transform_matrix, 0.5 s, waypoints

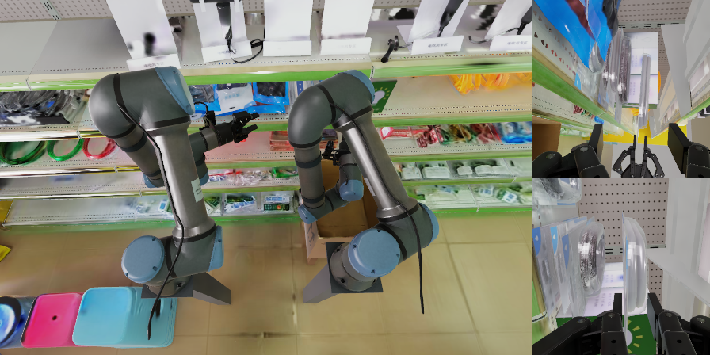R 523 -340 122, 99 -10 4, -4 -2 100, 23. L 517 10 129, 51 -85 -15, 7 -13 99, 58. Camera -154 -33 953, 46 1 -89, -2 -100 -2
right matrix: 0.102 -0.044 0.994 0.523 0.995 -0.018 -0.102 -0.340 0.023 0.999 0.041 0.122; gripper: 0.023
left matrix: 0.857 0.073 0.510 0.517 0.515 -0.134 -0.846 0.010 0.007 0.988 -0.152 0.129; gripper: 0.058

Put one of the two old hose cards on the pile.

right matrix: 0.120 -0.017 0.993 0.530 0.993 -0.012 -0.121 -0.344 0.014 1.000 0.015 0.114; gripper: 0.000
left matrix: 0.858 0.073 0.509 0.517 0.514 -0.134 -0.847 0.010 0.006 0.988 -0.152 0.129; gripper: 0.057
